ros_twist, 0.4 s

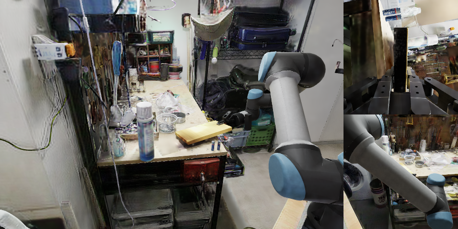R 553 -234 31, 26 97 0, 16 -4 99, 18. Camera 72 615 560, 64 -63 -44, -71 -71 -1

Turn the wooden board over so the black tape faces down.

twist: {linear: {x: 0.000, y: 0.000, z: -0.012}, angular: {x: -0.05, y: -0.17, z: 0.00}}
gripper: {position: 0.000}
